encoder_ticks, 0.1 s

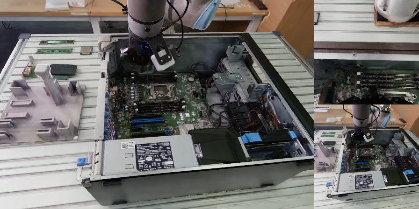R joints 55 -101 135 -110 -100 -33, 279 -86 97, -28 0 -96, -1 100 0, 0. Camera 741 -125 493, -62 13 -78, 12 99 7
2678,901,3584,797,911,1673,0

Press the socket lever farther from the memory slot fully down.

2705,897,3586,807,916,1700,0
